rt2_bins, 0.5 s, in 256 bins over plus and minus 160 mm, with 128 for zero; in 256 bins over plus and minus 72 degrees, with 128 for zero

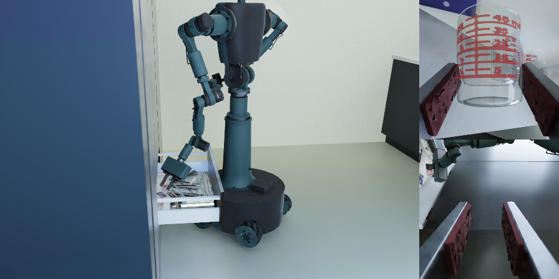R 320 -55 417, -28 96 -1, -1 0 100, 21. L 170 514 74, 13 69 -71, -99 11 -7, 41. Base. Camera -985 1768 943, 54 -77 -34, -82 -57 0

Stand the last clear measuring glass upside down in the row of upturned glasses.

0 128 128 128 128 128 128 195 133 155 106 129 133 124 150 128 128 128
